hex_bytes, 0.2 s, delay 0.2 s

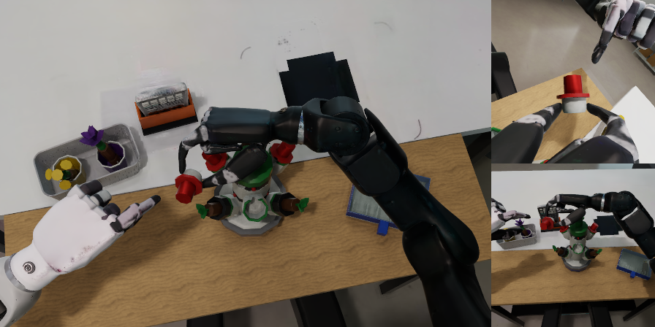R -72 733 251, -62 50 -60, -78 -43 44, 29, tips 1 93 168, 0 142 179, -12 94 122, -29 102 125, -46 105 121. L -133 700 194, 64 54 55, 56 -82 15, 45, tips -3 100 159, -3 167 162, 11 110 106, 31 106 108, 49 108 108. Camera 1005, 0 94 35, 100 0 0

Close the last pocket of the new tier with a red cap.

7E88048107FE7FA815FFF8008008008008008008008008008008008008008008007ED80686782581184F834800800800800800800800800800800800800800800800
